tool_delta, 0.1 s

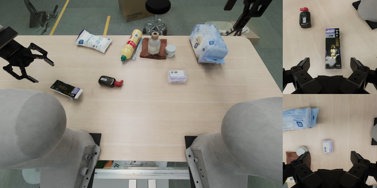R 253 208 359, -1 100 0, -5 0 -100, 85. L -406 414 330, 56 80 -22, -41 4 -91, 85. Camera 521, -1 88 48, 100 1 0

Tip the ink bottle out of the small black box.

L505506501497499497501
